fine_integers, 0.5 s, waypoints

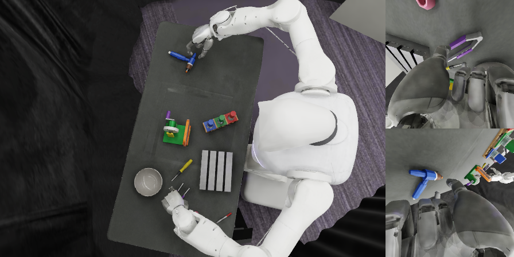R 473 -416 85, 12 51 -85, -95 30 4, 35, tips -52 -67 199, -50 -111 197, -28 -72 101, -7 -73 95, 13 -82 86. L 456 308 57, 0 1 -100, 87 -48 0, 53, tips -53 60 198, -51 124 198, -26 75 101, -7 77 96, 12 80 85. Camera 393 244 1402, 3 -20 -98, -99 -14 0
47253,-41634,8514,-15732,21707,4884,3473,-5199,-6704,19919,-5017,-11080,19710,-2795,-7195,10122,-715,-7294,9497,1341,-8151,8629,45623,30766,5709,-26999,-15917,-81,5347,-5314,5974,19804,-5132,12399,19811,-2581,7514,10102,-685,7746,9618,1247,8008,8545

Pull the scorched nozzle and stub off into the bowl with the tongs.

48523,-44211,5698,-15895,21889,4752,3791,-5181,-6741,19910,-5005,-11048,19702,-2797,-7201,10116,-715,-7295,9496,1340,-8152,8628,45631,30717,5689,-27002,-15908,-82,5617,-5291,6027,19796,-5107,12324,19804,-2577,7507,10109,-683,7742,9622,1247,8008,8545
